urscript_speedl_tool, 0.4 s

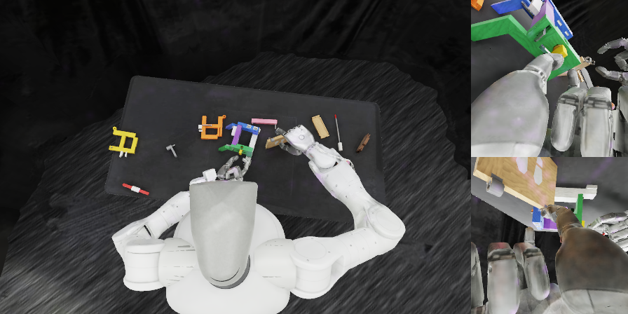R 181 1159 440, -39 84 38, 32 51 -80, 35, tips -47 -74 199, -44 -116 200, -24 -78 98, -3 -82 92, 18 -87 80. L 12 1199 365, 36 -17 92, 92 -7 -38, 17, tips -42 79 195, -42 103 194, -25 75 101, -5 78 96, 15 80 86. Camera 1288, -1 96 30, 100 1 0

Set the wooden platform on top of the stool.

speedl(in_tool([0.022, -0.003, 0.014, -0.41, 0.17, 0.06]), a=5) # right
rq_move(155) # right
set_thumb([0.000, 0.000, 0.000]) # right
set_index([0.000, 0.000, 0.000]) # right
set_middle([0.000, 0.000, 0.000]) # right
set_ring([0.000, 0.000, 0.000]) # right
set_little([0.000, 0.000, 0.000]) # right
speedl(in_tool([0.000, 0.000, 0.000, 0.00, 0.00, 0.00]), a=5) # left
rq_move(202) # left
set_thumb([0.000, 0.000, 0.000]) # left
set_index([0.000, 0.000, 0.000]) # left
set_middle([0.000, 0.000, 0.000]) # left
set_ring([0.000, 0.000, 0.000]) # left
set_little([0.000, 0.000, 0.000]) # left
